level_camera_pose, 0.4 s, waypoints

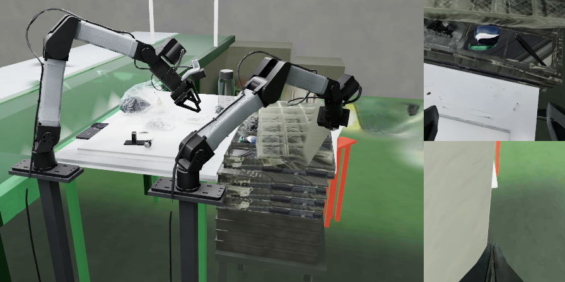R 444 483 1331, 26 73 63, 92 -1 -38, 2. L -47 371 1245, 71 71 1, 2 0 -100, 98. Camera 552, 0 37 93, 100 -1 0
R611621583526573563592499462002 L488593561571571501502500400098

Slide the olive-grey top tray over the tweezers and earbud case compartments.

R611622582525575561592501461002 L488593561570571501502499400098
